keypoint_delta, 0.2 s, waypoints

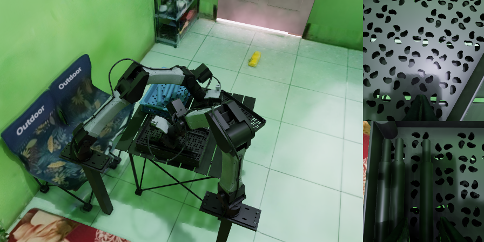R -82 976 743, -56 81 17, 29 1 96, 26. L 142 1003 945, 57 80 -16, -26 -1 -97, 0. Camera 1034, 0 75 66, 100 0 0

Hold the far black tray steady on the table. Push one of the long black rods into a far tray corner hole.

R502509502502501504501501496 L499511500502500502502499502
